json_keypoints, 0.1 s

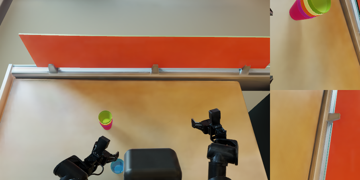R 468 -341 174, 80 21 -56, 27 -96 2, 107. L 301 155 152, 60 -38 -70, -54 -84 -1, 95. Camera -26 55 1337, 49 -3 -87, -1 -100 2
{"right": {"points": [371.5, -366.4, 241.2, 451.0, -280.1, 173.1, 484.6, -402.2, 175.4]}, "left": {"points": [229.0, 200.9, 236.3, 269.6, 106.4, 151.7, 332.3, 203.3, 152.3]}}

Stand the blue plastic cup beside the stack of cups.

{"left": {"points": [191.3, 195.2, 226.3, 229.4, 99.8, 141.2, 294.1, 196.4, 141.3]}}
